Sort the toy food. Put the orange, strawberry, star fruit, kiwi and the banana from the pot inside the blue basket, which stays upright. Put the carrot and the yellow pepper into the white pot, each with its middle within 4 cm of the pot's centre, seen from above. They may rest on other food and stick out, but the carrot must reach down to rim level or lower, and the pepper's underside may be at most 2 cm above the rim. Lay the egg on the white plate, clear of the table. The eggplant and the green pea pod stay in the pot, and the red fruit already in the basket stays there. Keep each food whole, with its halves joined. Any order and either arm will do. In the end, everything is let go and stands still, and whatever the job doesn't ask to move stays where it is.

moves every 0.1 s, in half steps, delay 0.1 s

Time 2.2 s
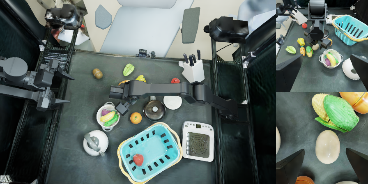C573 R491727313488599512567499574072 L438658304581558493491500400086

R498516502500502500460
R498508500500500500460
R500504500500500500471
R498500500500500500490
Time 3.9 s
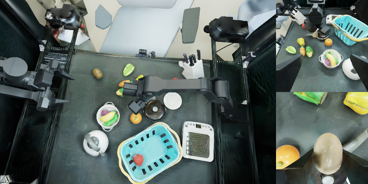C573 R512715311494599508569498572038 L438658304581558493491500400086

R641482506489510491490
R641484506491512491490
R621506505493512492490
R601526505494512494490
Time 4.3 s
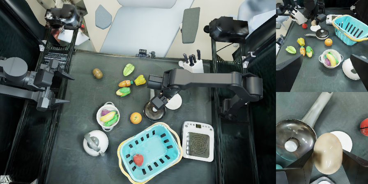C573 R539711313500600502574498567038 L438658304581558493491500400086

R558536502496508498490
R526536500
R506522500
R502508500
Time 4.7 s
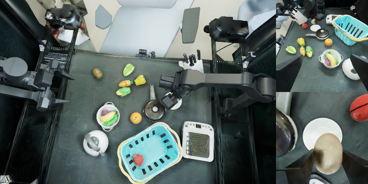C573 R550717313502600500577499563038 L438658304581558493491500400086

hold
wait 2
R496524496
R492548495
R494556494
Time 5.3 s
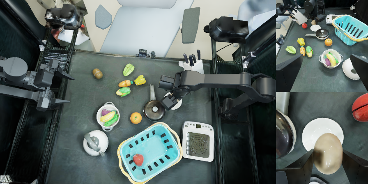C573 R550720313501600500577499564038 L438658304581558493491500400086

R496548498
R500528500500502500521
R502512500500502500521
R502504500500500500515
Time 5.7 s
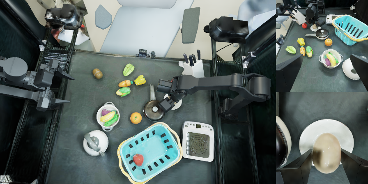C573 R549728312501600500577499564052 L438658304581558493491500400086

hold
hold
hold
R500478500
R500458498
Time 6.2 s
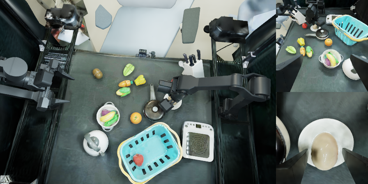C573 R549728312501600500577499563059 L438658304581558493491500400086

R501448512506520498500
R504452524512542495500
R505464542522570494500
R506474554528588496500
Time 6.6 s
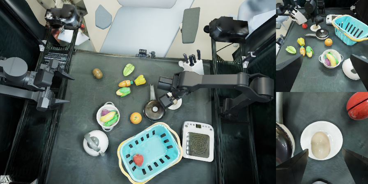C573 R550718315504600505588494548059 L438658304581558493491500400086

R508484562534598500512
R508486562536598503512
R508492560535588508508
R508496558531578508500
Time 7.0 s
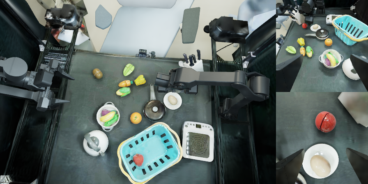C573 R551715327514596524598490483072 L438658304581558493491500400086

R507508542523552506500
R506516530514534505500
R505512512506514502500
R500504504
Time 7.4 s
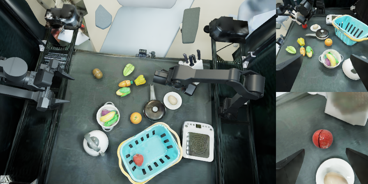C573 R553716334519593532587499451072 L438658304581558493491500400086

hold
hold
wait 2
R503514508500498500500
R503528514
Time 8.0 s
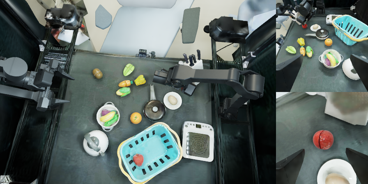C573 R553717334520593532586499450072 L438658304581558493491500400086

R506548522
R506560524498498502500
R507550520498502502500
R505532512
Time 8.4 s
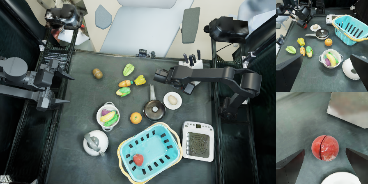C573 R554726338519593532587499451072 L438658304581558493491500400086

R502514504500502500463
R500506502500500500463
R498502502502500500478
R500502500500500500493
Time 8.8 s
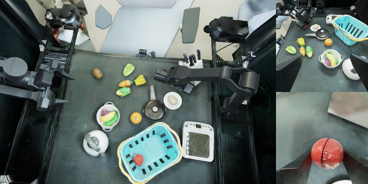C573 R555729339519593532587499450043 L438658304581558493491500400086

R500502500500500500494
R500500500500500500493
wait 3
R498476496500498502504
R497454490498498502490
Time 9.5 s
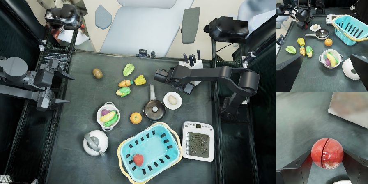C573 R555729339519593532587500450043 L438658304581558493491500400086

R483416463494486506490
R473390434491476509504
R459392403487464513500
R454406387485456513500
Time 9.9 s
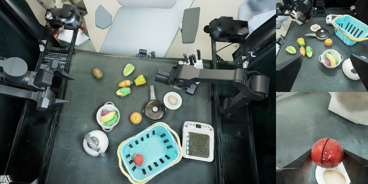C573 R551713330511595529592501460042 L438658304581558493491500400086

R449424373483450515500
R448434367481450515500
R448444363477450514500
R446448360477450514500
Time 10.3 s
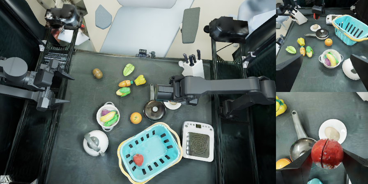C573 R541698305494598517599507492042 L438658304581558493491500400086

R446454360477452512500
R448460355477454512500
R448466355477456510500
R448470355477458510500
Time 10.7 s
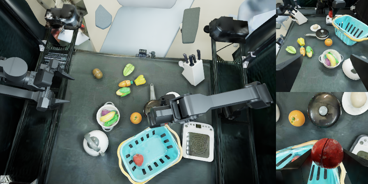C573 R530690277484599498596516522042 L438658304581558493491500400086

R445478354479460510500
R446486356480462507500
R451506369484468505500
R458520383486472505500
